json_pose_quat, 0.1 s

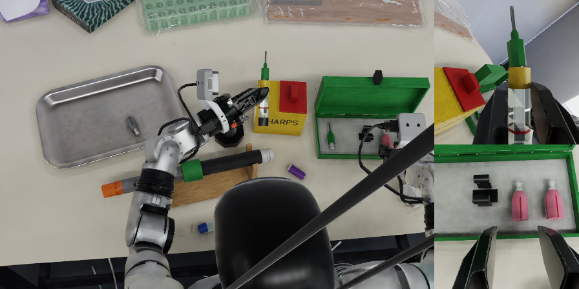R 322 -331 47, 67 -10 -73, -15 -99 0, 35. L 397 -63 186, 45 -89 6, -58 -24 77, 18. Camera -104 74 908, 48 -5 -87, -11 -99 0
{"right": {"position": [0.322, -0.331, 0.047], "rotation": [0.026, 0.928, -0.072, 0.365], "gripper": 0.035}, "left": {"position": [0.397, -0.063, 0.186], "rotation": [0.610, 0.681, -0.072, 0.397], "gripper": 0.018}}

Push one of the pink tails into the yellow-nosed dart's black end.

{"right": {"position": [0.321, -0.333, 0.047], "rotation": [0.030, 0.928, -0.074, 0.363], "gripper": 0.036}, "left": {"position": [0.397, -0.062, 0.186], "gripper": 0.000}}
